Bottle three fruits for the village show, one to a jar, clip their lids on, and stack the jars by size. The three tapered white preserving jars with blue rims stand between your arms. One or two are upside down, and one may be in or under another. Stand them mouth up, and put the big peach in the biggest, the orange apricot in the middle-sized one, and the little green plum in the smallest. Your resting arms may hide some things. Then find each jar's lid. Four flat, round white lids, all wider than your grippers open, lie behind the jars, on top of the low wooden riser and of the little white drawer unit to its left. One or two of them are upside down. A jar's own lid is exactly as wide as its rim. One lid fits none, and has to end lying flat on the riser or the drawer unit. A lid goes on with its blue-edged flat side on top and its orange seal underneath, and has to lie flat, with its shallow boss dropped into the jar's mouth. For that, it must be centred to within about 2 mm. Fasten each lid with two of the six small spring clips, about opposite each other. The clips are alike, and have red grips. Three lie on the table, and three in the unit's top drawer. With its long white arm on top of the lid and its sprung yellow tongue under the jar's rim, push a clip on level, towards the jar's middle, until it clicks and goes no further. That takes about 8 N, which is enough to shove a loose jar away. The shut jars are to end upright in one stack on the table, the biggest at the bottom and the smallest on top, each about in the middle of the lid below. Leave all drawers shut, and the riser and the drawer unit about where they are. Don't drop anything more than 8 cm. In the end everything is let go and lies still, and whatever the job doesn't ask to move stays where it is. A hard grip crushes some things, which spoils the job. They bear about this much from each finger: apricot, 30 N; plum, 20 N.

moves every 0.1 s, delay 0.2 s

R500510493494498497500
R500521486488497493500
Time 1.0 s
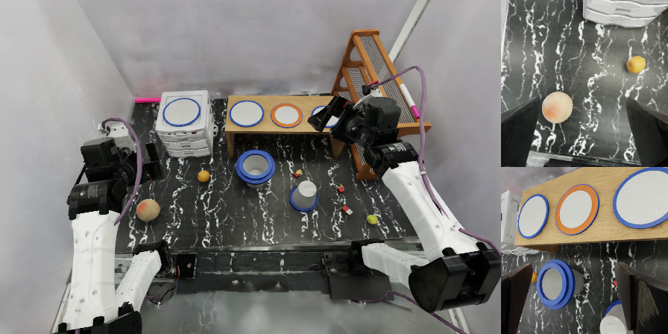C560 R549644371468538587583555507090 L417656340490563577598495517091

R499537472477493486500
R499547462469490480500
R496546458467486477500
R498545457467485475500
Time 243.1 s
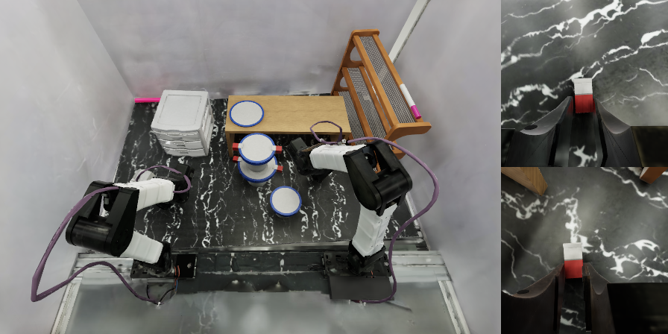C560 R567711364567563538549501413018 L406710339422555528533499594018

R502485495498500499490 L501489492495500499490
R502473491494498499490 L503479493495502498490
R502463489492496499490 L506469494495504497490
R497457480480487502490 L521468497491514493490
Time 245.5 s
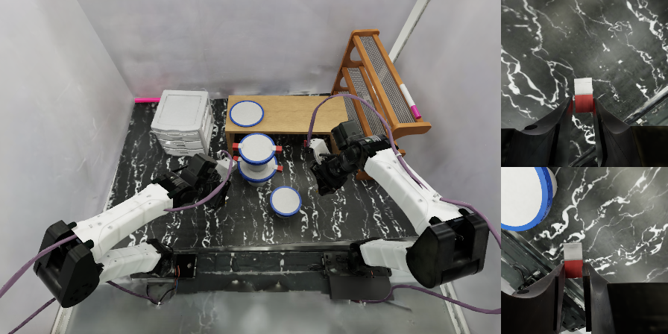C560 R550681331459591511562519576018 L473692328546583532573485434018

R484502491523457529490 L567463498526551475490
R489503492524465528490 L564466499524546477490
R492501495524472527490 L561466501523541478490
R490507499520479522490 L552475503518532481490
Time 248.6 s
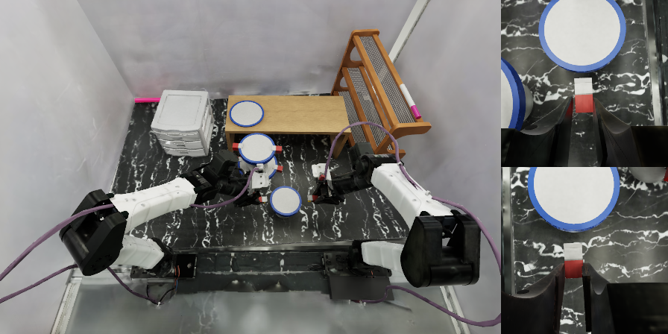C560 R544688327422563500500500600018 L503687326583556500500501400018

R490503504 L510506504
R493502505502502499490 L510505506
R495501505502502499490 L510503507
R497503506502501499490 L509503508501498499490
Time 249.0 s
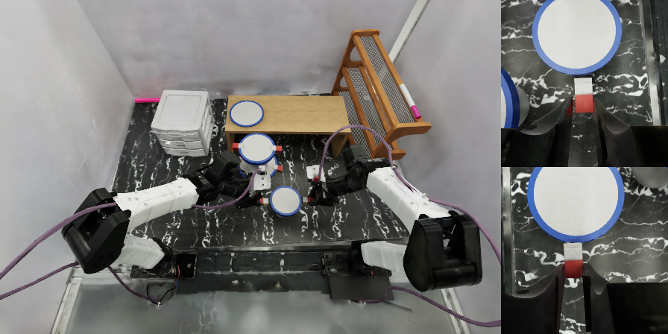C560 R541690326422562500500501600018 L504688325583556498498500400018

R499505505 L509504508
R500507504 L507506508501497499490
R500508503 L507507508
R501508502 L505508507
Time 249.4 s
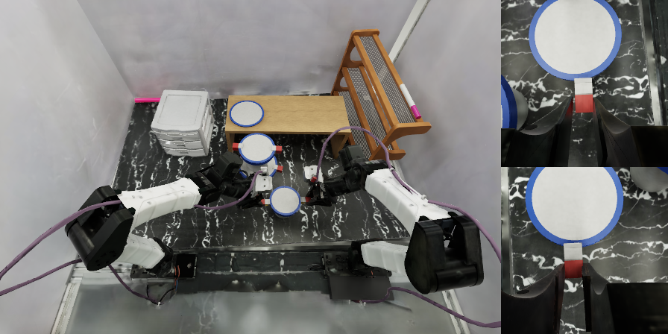C560 R539691327422562500500500600018 L505689325583556498497500400018

R501507502 L503510505
R501505503 L502510504499497501490
R501504504 L501510503499497501490
R501504503 L501510503499497501490
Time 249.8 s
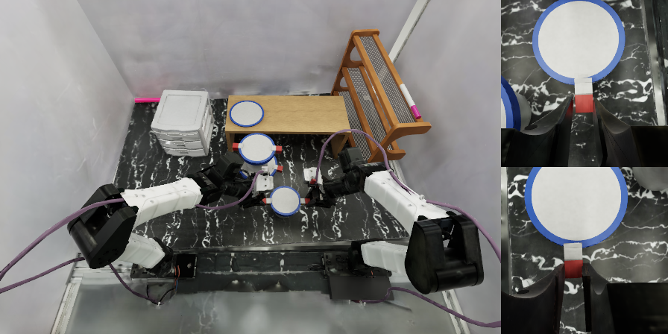C560 R539692326421562500500500600018 L506689326584555498497502400018

R501504503 L501509503499497501490
R501504503 L501509503499497501490
R501504503 L501509503499497501490
R501504503 L501508503
R502503502 L500506502
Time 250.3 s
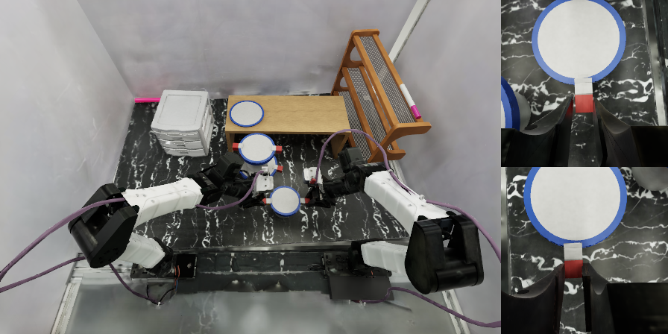C560 R539692327421562501501500600018 L507690326584555499497502400018

R502503502 L499505502
R502503502 L499505502
R500502502 L501503501
R497500502500500499490 L503500500500500501490
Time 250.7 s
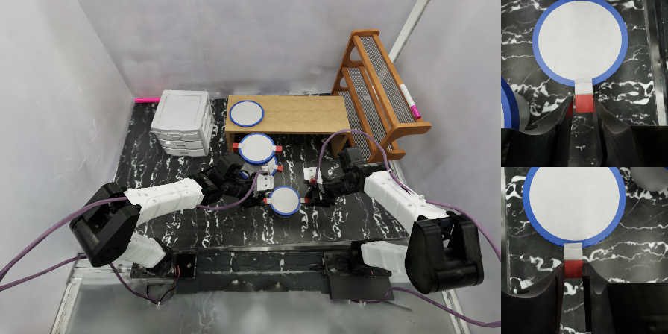C560 R539692327421562501501499600018 L507690326584554499499501400018

R495501502 L505500501
R494500503500501499490 L507500501
R493500503 L508500501
R491500503 L510500501
R489500502 L511500502500499501490
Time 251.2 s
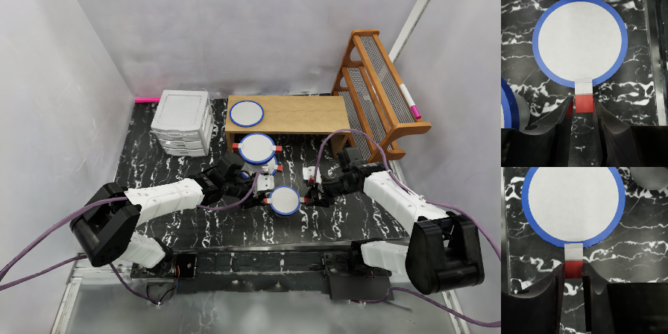C560 R538692327422563502503500600018 L507690326584554500499501400018

R489500501 L511500502
R491501500500499500490 L511500501
R491501499 L512500500
R490501499 L513500500
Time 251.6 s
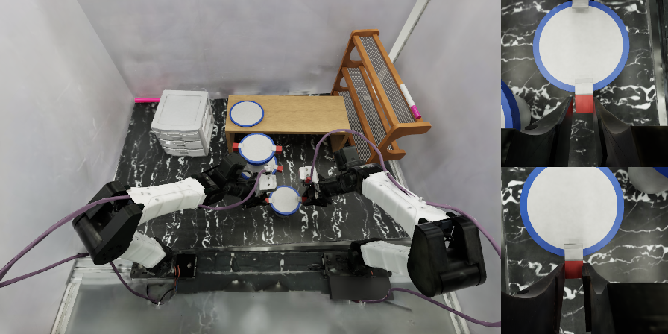C560 R537692328423563502503500600018 L509690327584555501500501400018

R489501499 L514500500
R489501499501497502490 L514500500
R489501499501496502490 L514499499
R489501499501496503490 L514499499
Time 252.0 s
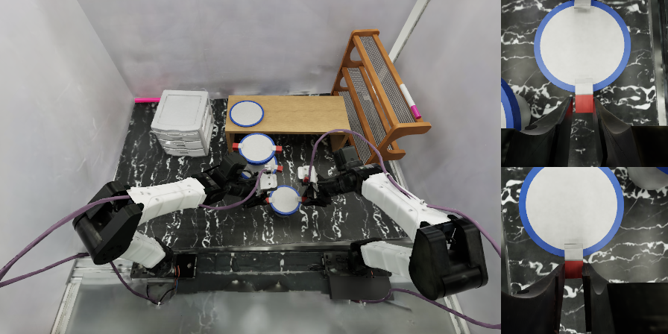C560 R537692328424565504505500600018 L509690327583555501502500400018

R489501499501496503490 L514498499
R490501499501496503490 L514499498501503500490
R490501499501496503490 L514498498501503499490
R490501499501495504490 L514499498501503499490
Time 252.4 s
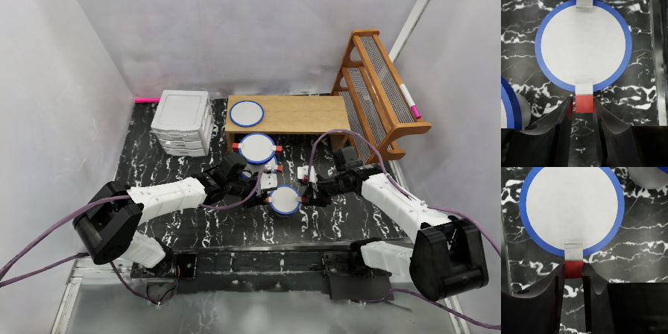C560 R536692327425566504505500600018 L509690327583556502502500400018

R490501499501495504490 L514499498501503499490
R490501499501495504490 L514499498501503499490
R492498498500496504490 L512496498501503499490
R494495498500496503490 L510493498501503499490
R495487494498496503490 L507488495500503501490
R495479491496496503490 L505482493498503502490
R495467490495496502490 L503470493498504503490
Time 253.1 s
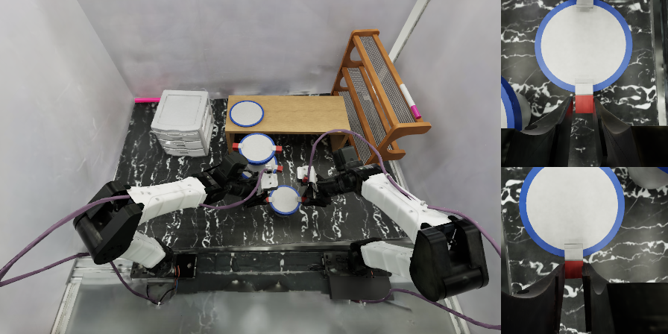C560 R536692327425566504505500600018 L509690327582557502502500400018

R494454493496496503490 L500459495497503502490
R493443499499497504490 L498447499
R492438501501497504490 L497440499
R491436501502497505490 L496436499501503497490
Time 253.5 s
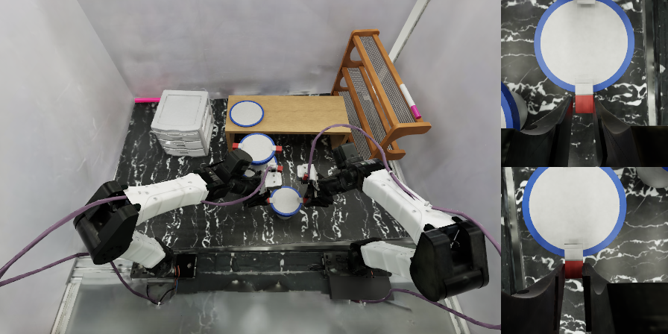C560 R537687325426568499504506600018 L509687326579561499501496400018

R490436501502497505490 L496435500501503497490
R490436501501497506490 L496436500501504497490
R490437499500498506490 L496437498501504497490
R489439498499497506490 L495438497500505497490
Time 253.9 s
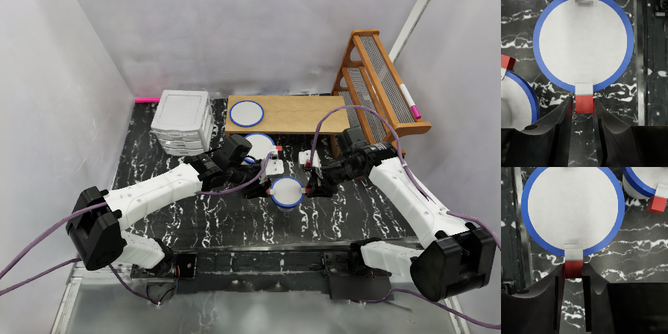C560 R536672327427568500504504600018 L509672327579561500502496400018

R489439497499497506490 L495439495500505497490
R489439496498497506490 L495439495500505497490
R490441495497498505490 L495441494499505497490
R489441498499498506490 L496444495499506497490
